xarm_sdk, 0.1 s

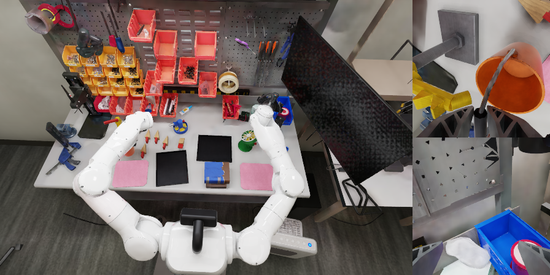R 756 -356 281, 82 -38 -42, -46 -88 -11, 66. L 504 447 199, 22 52 -82, -80 -39 -46, 11. Camera -113 -34 1198, 54 3 -84, 7 -100 1
right.set_servo_cartesian([755.7, -356.1, 280.8, -165.3, -64.2, -41.0])
right.set_gripper_position(713)
left.set_servo_cartesian([504.1, 446.6, 198.9, -150.8, 19.3, -53.8])
left.set_gripper_position(121)

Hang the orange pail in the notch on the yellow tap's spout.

right.set_servo_cartesian([755.7, -356.2, 280.7, -165.3, -64.3, -41.0])
right.set_gripper_position(710)
left.set_servo_cartesian([515.0, 452.2, 202.6, -150.8, 19.3, -53.9])
left.set_gripper_position(0)
